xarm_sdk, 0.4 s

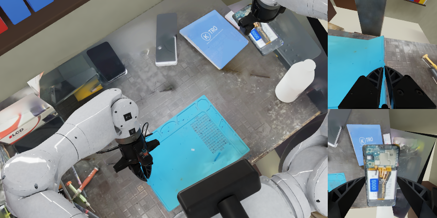R 437 -411 163, 0 0 -100, 10 -99 0, 74. L 211 81 41, -66 4 -75, -16 97 19, 10. Camera 49 102 1249, 26 -13 -96, -46 -89 0
right.set_servo_cartesian([437.0, -410.9, 163.4, 179.9, 0.1, 5.7])
right.set_gripper_position(701)
left.set_servo_cartesian([210.6, 80.9, 41.1, 165.7, -39.0, -161.5])
left.set_gripper_position(90)

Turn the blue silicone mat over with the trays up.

right.set_servo_cartesian([437.0, -410.9, 163.5, 179.9, 0.0, 5.7])
right.set_gripper_position(596)
left.set_servo_cartesian([208.3, 83.0, 16.3, 165.3, -39.4, -161.3])
left.set_gripper_position(0)
